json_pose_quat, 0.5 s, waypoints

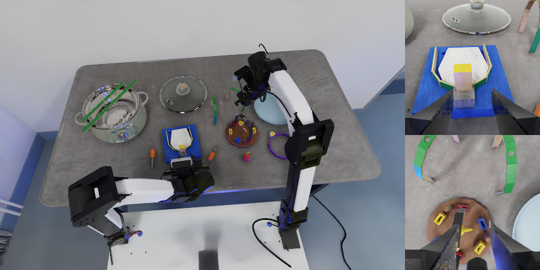R 440 -197 171, 26 18 -95, 56 -83 -1, 30. L 254 54 90, 91 6 -41, 7 -100 1, 39. Camera -118 -3 891, 50 -2 -87, -7 -100 -2
{"right": {"position": [0.440, -0.197, 0.171], "rotation": [0.049, -0.945, -0.286, -0.152], "gripper": 0.030}, "left": {"position": [0.254, 0.054, 0.090], "rotation": [0.016, -0.839, -0.031, -0.542], "gripper": 0.039}}

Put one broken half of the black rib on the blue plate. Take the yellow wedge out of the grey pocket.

{"right": {"position": [0.407, -0.189, 0.164], "rotation": [0.026, -0.960, -0.255, -0.111]}, "left": {"position": [0.264, 0.066, 0.091], "rotation": [0.035, -0.841, -0.052, -0.537], "gripper": 0.038}}
